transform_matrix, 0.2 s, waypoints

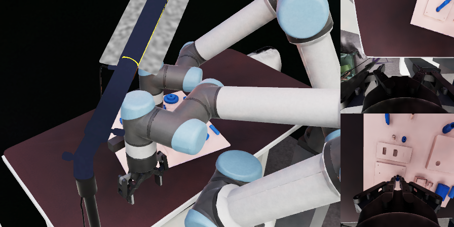R 398 218 56, 0 0 -100, -9 -100 0, 11. L 149 442 151, -1 -1 -100, 0 -100 1, 85. Camera -401 825 925, 60 -52 -61, -66 -76 -1
right matrix: 0.996 -0.093 0.004 0.398 -0.093 -0.996 0.003 0.218 0.004 -0.003 -1.000 0.056; gripper: 0.011
left matrix: 1.000 0.005 -0.008 0.149 0.005 -1.000 -0.012 0.442 -0.008 0.012 -1.000 0.151; gripper: 0.085

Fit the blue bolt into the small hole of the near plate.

right matrix: 0.981 -0.196 0.000 0.397 -0.196 -0.981 -0.003 0.216 0.000 0.003 -1.000 0.050; gripper: 0.000
left matrix: 1.000 -0.004 -0.007 0.150 -0.004 -1.000 -0.011 0.442 -0.007 0.011 -1.000 0.151
